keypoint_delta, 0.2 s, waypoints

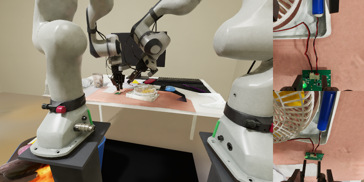R -41 221 837, -58 78 24, -36 2 -93, 42. L -122 288 881, 9 99 -5, -50 1 -87, 30. Camera 333, 0 33 94, 100 0 0

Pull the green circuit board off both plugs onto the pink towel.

R503500496499498504498498495 L506506496488501511483502504
